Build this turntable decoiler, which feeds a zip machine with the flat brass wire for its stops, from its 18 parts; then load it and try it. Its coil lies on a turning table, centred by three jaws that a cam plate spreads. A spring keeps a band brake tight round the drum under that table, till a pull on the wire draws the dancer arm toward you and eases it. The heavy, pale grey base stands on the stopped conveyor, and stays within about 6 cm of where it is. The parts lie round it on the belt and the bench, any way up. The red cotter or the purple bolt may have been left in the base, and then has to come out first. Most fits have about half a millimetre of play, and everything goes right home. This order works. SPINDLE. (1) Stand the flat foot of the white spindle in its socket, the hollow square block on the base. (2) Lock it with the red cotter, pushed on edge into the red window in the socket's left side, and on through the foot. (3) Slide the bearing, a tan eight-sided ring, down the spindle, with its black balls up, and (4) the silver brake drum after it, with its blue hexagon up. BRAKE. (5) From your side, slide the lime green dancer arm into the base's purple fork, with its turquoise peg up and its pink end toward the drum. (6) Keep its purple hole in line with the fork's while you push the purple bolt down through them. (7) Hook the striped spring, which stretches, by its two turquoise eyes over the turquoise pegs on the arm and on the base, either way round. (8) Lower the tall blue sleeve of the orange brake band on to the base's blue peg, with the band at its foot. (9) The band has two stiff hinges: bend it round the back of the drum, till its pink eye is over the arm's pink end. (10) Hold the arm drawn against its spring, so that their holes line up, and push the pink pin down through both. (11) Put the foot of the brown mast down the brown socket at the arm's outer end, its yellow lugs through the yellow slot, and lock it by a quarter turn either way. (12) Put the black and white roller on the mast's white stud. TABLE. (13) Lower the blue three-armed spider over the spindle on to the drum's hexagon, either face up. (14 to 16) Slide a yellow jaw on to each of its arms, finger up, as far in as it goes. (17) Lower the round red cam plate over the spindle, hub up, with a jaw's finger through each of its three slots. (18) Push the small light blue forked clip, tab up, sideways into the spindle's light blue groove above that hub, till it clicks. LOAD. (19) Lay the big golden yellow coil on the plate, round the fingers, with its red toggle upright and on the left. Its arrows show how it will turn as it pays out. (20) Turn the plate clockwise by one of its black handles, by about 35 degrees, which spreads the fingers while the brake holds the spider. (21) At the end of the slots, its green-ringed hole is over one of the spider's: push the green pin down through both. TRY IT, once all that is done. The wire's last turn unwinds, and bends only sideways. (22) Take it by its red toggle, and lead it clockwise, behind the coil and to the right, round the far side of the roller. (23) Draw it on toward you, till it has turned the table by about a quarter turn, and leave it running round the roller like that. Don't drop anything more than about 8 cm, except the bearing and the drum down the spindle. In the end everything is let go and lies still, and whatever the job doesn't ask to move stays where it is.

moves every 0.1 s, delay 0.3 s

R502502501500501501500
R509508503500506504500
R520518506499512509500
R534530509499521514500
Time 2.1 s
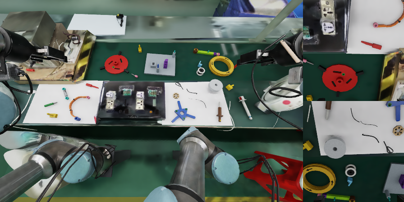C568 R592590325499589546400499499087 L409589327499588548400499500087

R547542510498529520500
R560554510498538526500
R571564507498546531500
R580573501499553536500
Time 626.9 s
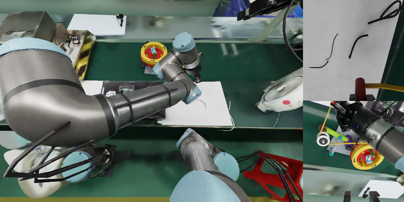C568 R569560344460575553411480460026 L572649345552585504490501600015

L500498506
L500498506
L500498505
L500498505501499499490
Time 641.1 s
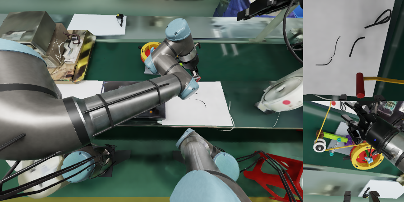C568 R569560344460575553411480460026 L564636344553585504491501600038

done
